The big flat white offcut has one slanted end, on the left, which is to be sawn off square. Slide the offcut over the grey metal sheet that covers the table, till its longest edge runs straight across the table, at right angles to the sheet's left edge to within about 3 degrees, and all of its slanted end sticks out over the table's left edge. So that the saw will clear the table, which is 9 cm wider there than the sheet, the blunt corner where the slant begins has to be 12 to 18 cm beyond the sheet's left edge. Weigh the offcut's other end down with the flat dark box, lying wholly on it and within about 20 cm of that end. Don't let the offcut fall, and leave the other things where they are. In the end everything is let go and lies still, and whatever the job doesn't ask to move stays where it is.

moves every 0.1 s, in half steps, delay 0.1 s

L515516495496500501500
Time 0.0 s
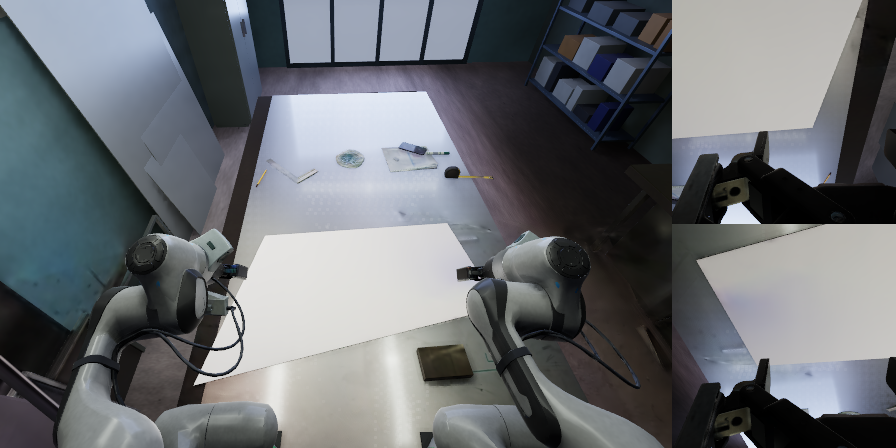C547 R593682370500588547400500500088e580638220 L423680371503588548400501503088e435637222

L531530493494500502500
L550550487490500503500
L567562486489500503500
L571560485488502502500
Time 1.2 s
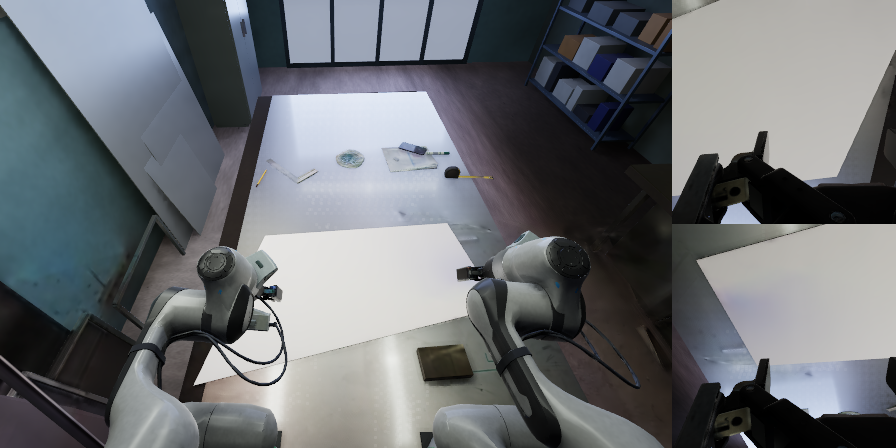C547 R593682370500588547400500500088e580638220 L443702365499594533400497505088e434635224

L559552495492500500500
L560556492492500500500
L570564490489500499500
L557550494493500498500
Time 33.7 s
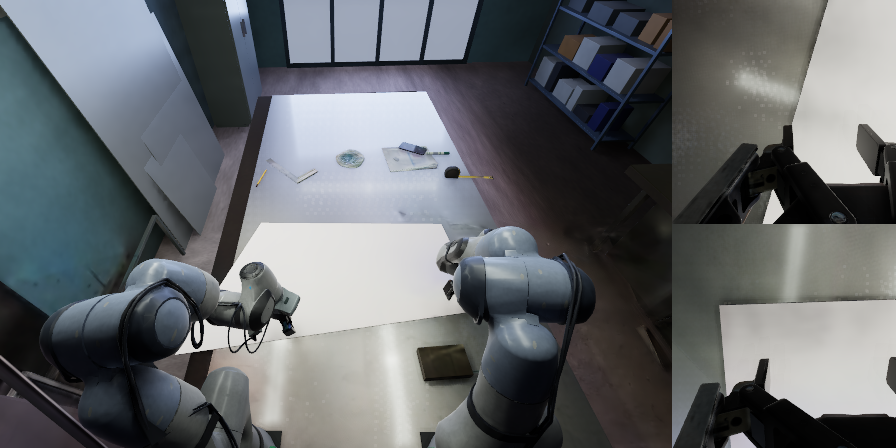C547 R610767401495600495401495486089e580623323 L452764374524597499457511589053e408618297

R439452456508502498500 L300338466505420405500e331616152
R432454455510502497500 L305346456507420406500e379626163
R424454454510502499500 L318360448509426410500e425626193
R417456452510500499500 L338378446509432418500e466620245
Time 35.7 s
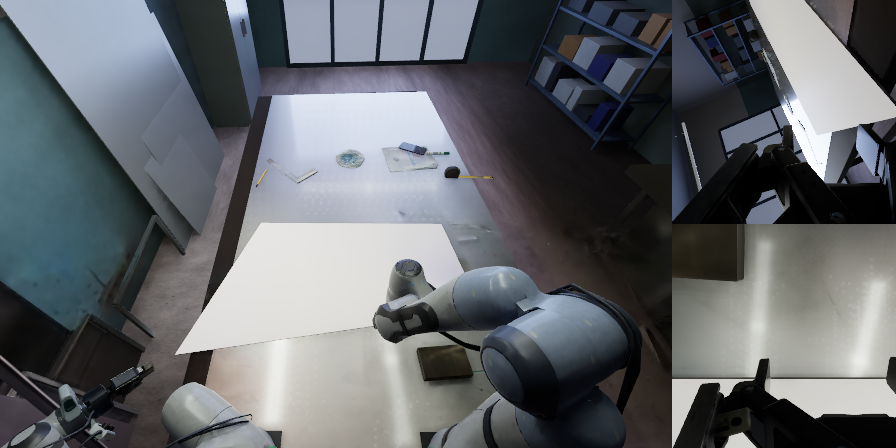C547 R543760368501600497401501484089e576612295 L354754336564515576468595508053e381663229

R439530504505502503500 L476596524495464447500
R444536508 L484604532495464449500e465594500
R455534516 L492592536498470457500e468584505
R460530520503504503500 L497580538497476463500
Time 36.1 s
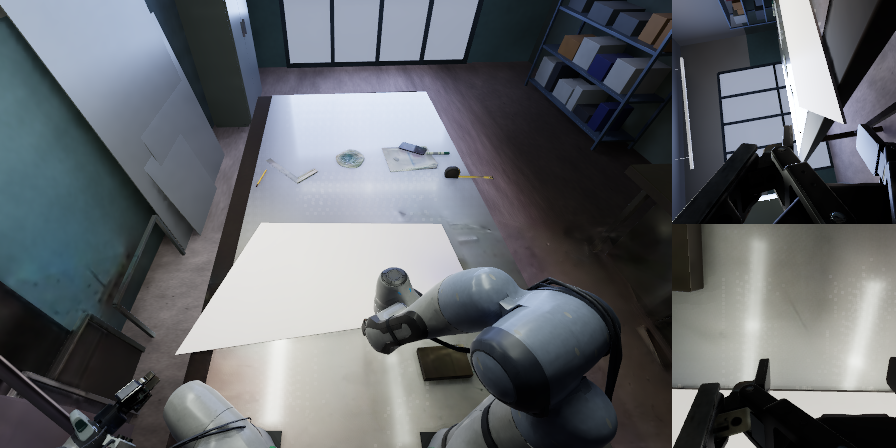C547 R536764365502600498401502483089e572613297 L352768335552505585487599502053e378674227

R470518526503506503500 L496544535497486476500
R479508527504506505500 L493516531497492484500
R485502527504506505500 L491494526497496490500
R487498525504504507500 L492486521496498493500
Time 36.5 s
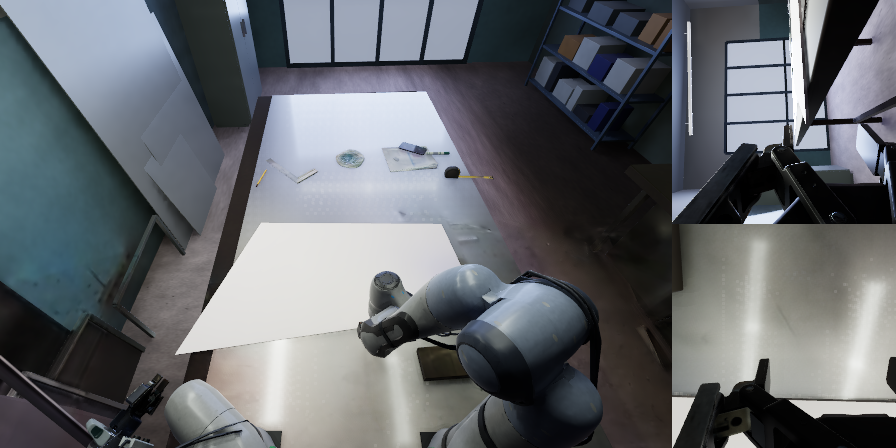C547 R534767365503600498401503483089e569614301 L353778336545499589498600502053e376683227

R488496524504504507500 L494486521494500493500
R488496522504504505500 L496486522494500493500
R491498519 L499488519494502495500
R496500514 L504490513
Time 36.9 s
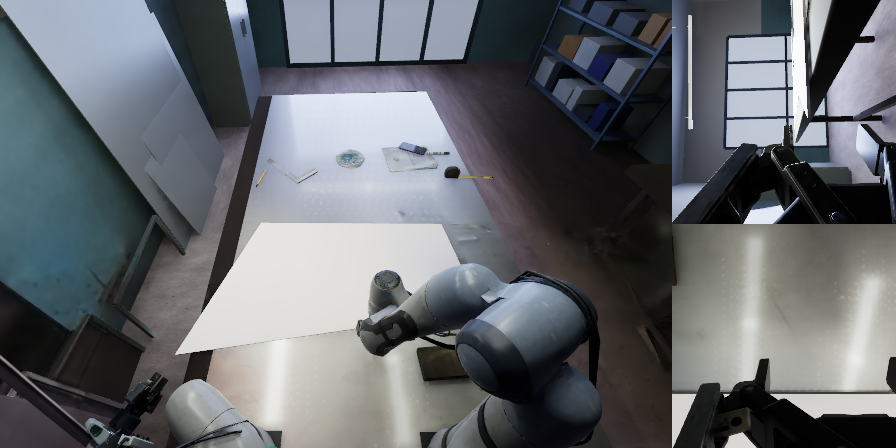C547 R532767366501600499401501485089e568614301 L351777338544498590500600502053e375683227

R498502509 L506492505
R501502504 L506494498
L505496494
L505498494
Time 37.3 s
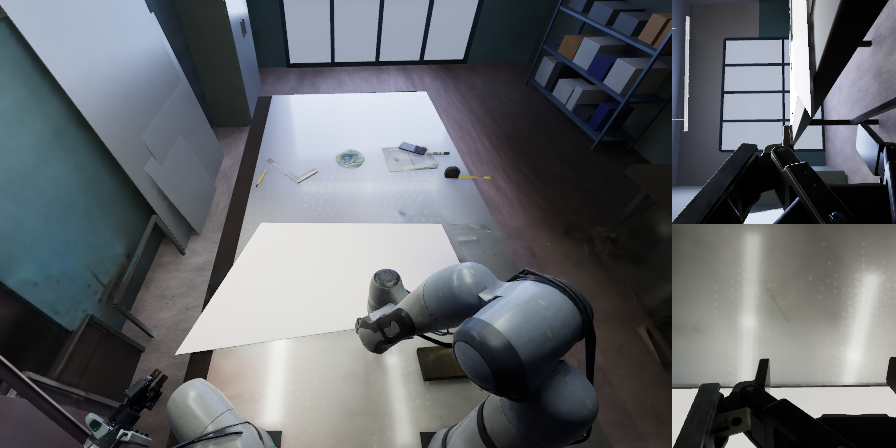C547 R532767368501600499401501486089e568614302 L351776340546500589500600500053e374681229

L505500496
hold
hold
hold
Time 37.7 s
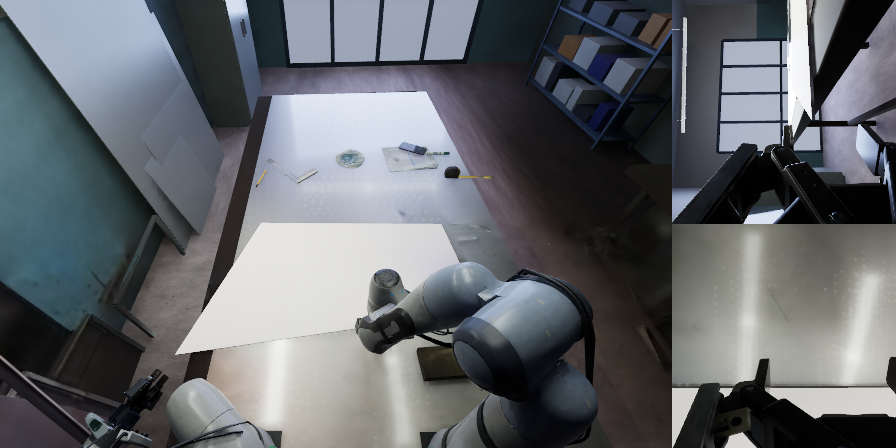C547 R532767368501600499401501485089e568615302 L352776339546501589500600499053e374680229

hold
hold
hold
hold
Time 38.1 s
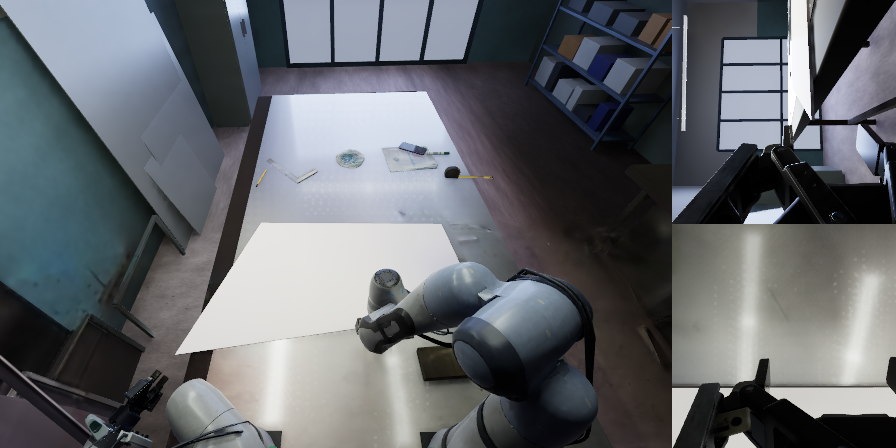C547 R532767368501600499401501485089e568615302 L352776339545501589501600499053e375681229

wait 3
R500506506 L506500519
R498512513 L513500536
R496526522 L525500562
R494540529 L533502582
R495542525 L529502571
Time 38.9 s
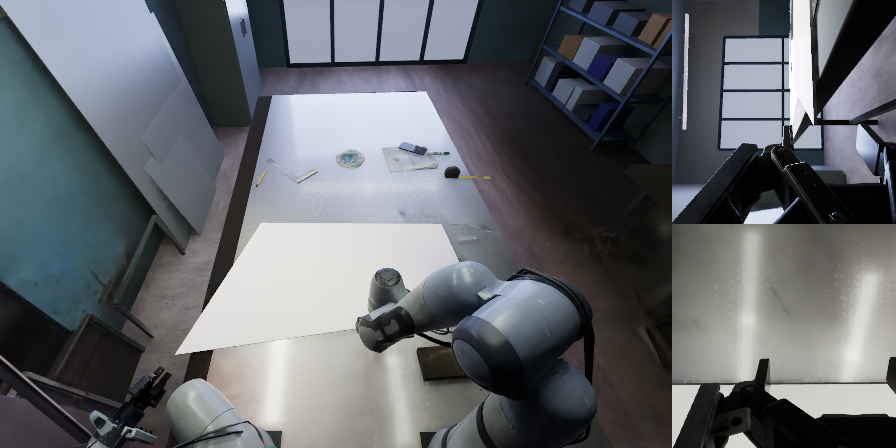C547 R532768369500600500401500485089e567615303 L354776343545500589502600500053e374681229

R496550522 L529502571
R495554518 L527502571
R494548514 L523502562
R495542512 L521502556
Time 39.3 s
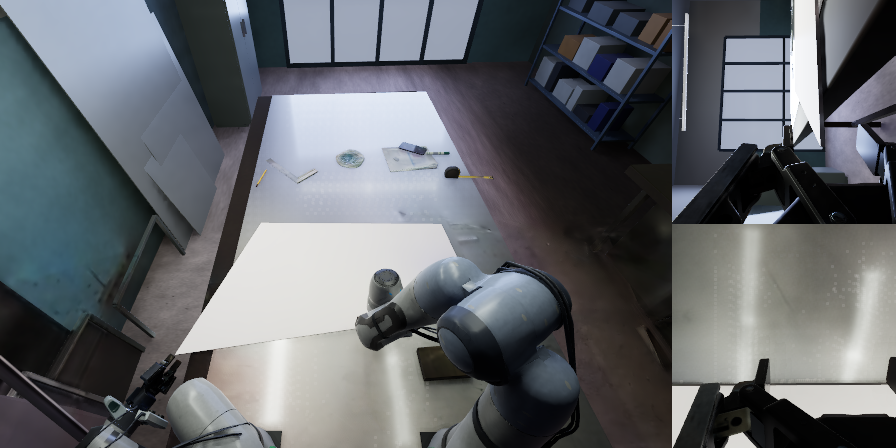C547 R532773372500600500401500485089e564617308 L359776353545499589502600500053e372683231

R497530509 L513502538501500504460e483500522
R496520507 L504502522501500504460e486496517
R497512505 L499502511499500504460
R497508503 L497504505499500502466
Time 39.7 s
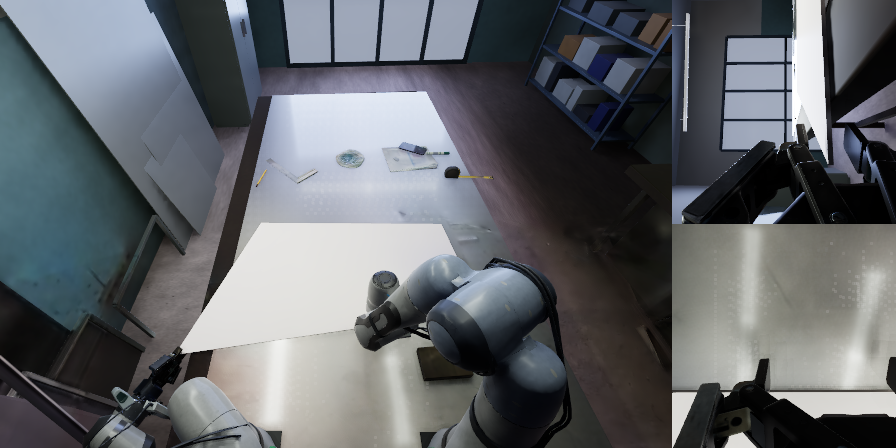C547 R532776373501600500401501485089e561619312 L362776358545499589502600501026e371684233

R496508501 L497506503499500502483
R496508501 L497504503499502502490
R497508503 L499500502499502502495
R499508502 L499500502499502502495
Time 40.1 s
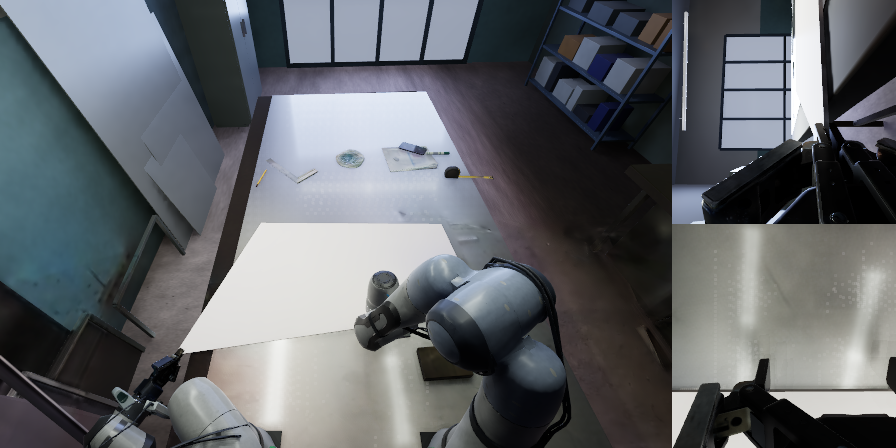C547 R531776373501600500401500485089e561619312 L362776358544499590502600500006e370684233

R501506502 L499500502499502502495
hold
hold
hold
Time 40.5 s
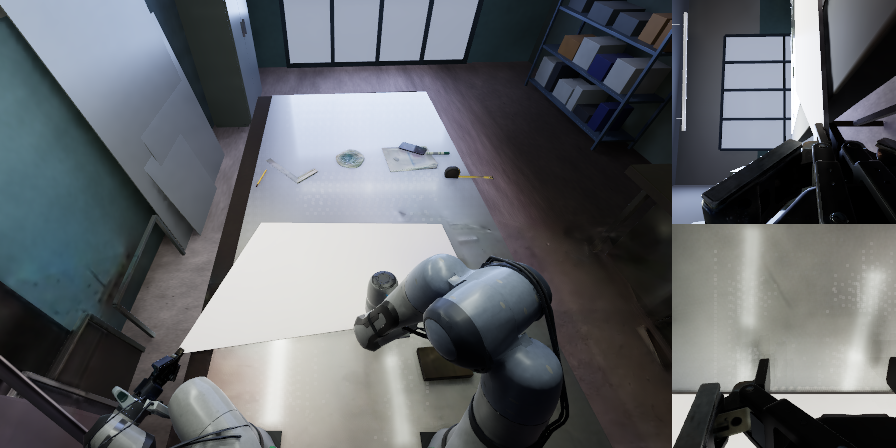C547 R531778373501600499401501485089e560620313 L361776359544499590501600500006e370684234

hold
R498496501 L499492498
R499498502 L499484498501500502495
R499498504 L499466498
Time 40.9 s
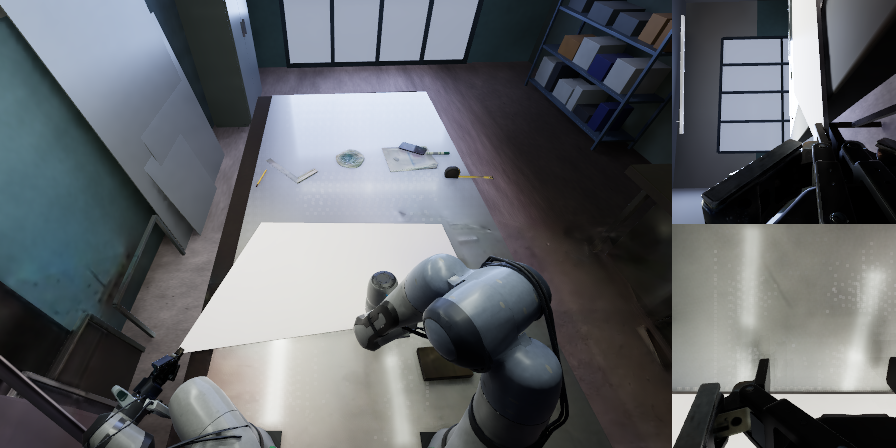C547 R531778373501600500401501485089e560620313 L361776359545500589500600500006e370683234

R500498506 L499450498501500504495
R500498506 L499446498
R500500506 L501438498501498504495
R499500504 L503436495
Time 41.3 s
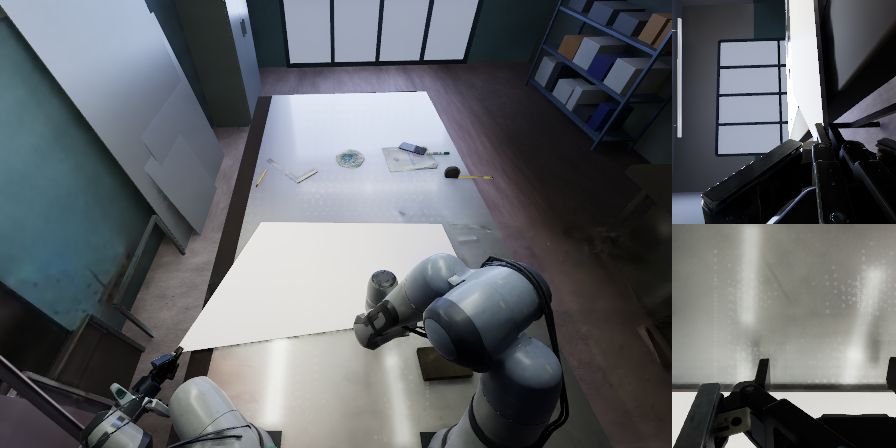C547 R531777374500600500401500485089e560620313 L361774360546502589498600499006e369681235

R501502504 L502438493
L503440491504498501495
R501502502 L503442491504496501495
L502442491506496500495
